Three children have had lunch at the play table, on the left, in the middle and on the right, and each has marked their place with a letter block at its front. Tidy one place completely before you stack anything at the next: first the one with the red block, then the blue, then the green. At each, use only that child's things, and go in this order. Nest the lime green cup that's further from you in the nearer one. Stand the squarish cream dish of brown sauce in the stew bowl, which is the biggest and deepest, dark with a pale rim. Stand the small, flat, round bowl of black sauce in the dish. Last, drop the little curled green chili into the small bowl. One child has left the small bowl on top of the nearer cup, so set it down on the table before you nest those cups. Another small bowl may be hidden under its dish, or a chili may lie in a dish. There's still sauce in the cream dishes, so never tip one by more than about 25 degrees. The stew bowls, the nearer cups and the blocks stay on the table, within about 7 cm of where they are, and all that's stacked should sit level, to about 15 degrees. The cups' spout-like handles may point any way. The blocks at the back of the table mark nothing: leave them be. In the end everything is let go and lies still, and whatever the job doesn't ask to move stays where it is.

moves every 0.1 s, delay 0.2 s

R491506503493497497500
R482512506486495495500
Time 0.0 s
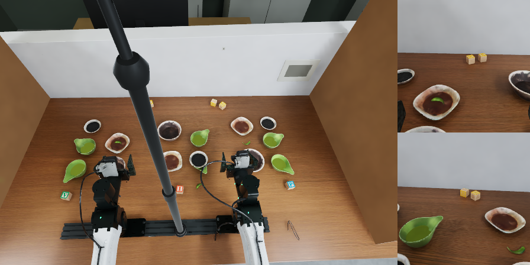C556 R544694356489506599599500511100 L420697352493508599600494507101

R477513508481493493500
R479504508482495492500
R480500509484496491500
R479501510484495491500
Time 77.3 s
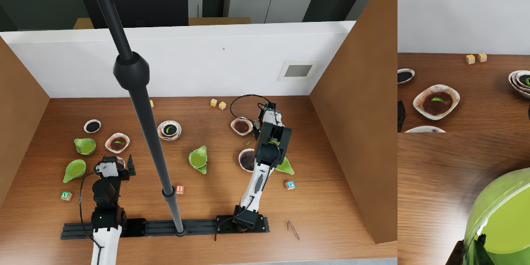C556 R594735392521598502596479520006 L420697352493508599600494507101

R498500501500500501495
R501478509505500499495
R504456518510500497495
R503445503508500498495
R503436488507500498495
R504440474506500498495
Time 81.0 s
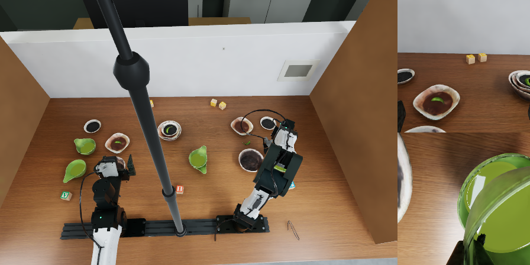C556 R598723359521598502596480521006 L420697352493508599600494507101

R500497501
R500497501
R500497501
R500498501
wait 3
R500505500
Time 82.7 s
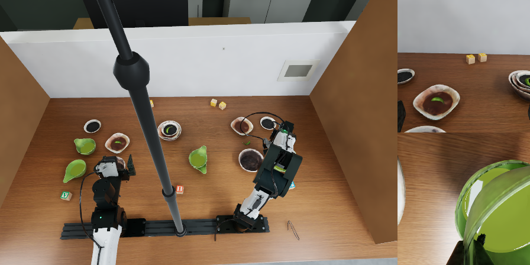C556 R598726360523597505595477520006 L420697352493508599600494507101

R498514496496500502495
R498513496496500502495
R498512496496500502495
R498512496496500502495
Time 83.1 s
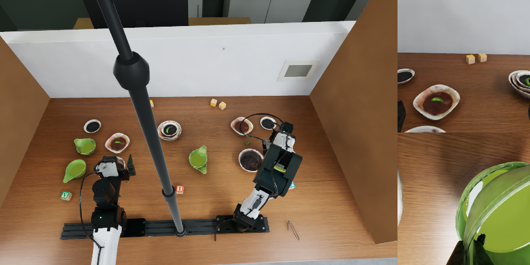C556 R598727360523597505595477520006 L420697352493508599600494507101

R498512496496500502495
R499510497497500501495
R499506498
R500503499
hold
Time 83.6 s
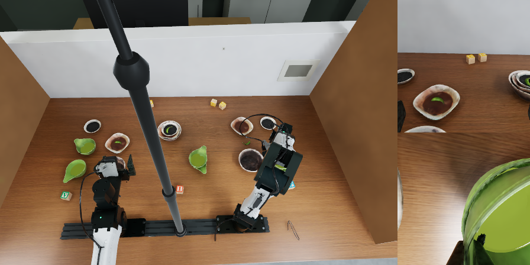C556 R598729359521598503596479520006 L420697352493508599600494507101

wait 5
R499501500500500501519
R499501500500500501519
R499501500500500500513
R500498500
R501497501
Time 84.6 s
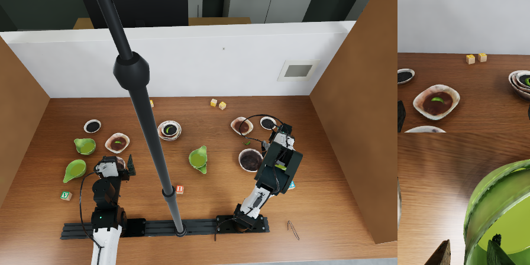C556 R598731359521598502596479520023 L420697352493508599600494507101

R501496501
R501477510505499497500
R502458518510499494500
R494451519509498494500
R485450520508496494500
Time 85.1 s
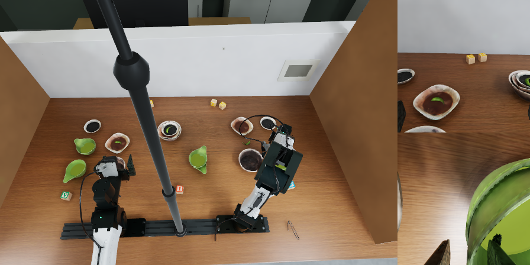C556 R597730359521598502596479521023 L420697352493508599600494507101

R477467525506495494500
R476482530505494492500
R477488534506494491500
R478491536506494490494
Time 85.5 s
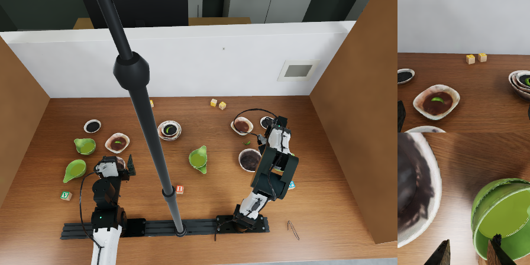C556 R591720364524597508593475527023 L420697352493508599600494507101

R478493537505494490494
R478496536505495490500
R478495537505495490500
R478494537506494490500
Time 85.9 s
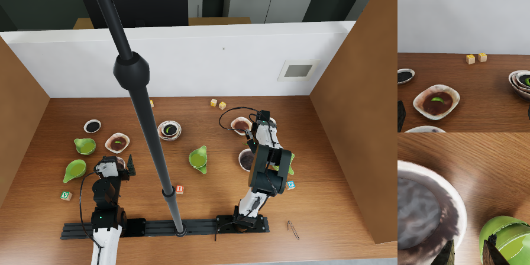C556 R581720375529594515587467536018 L420697352493508599600494507101

R479494537506494490500
R478494537506494490500
R477495538505494490500
R477494538506494490500
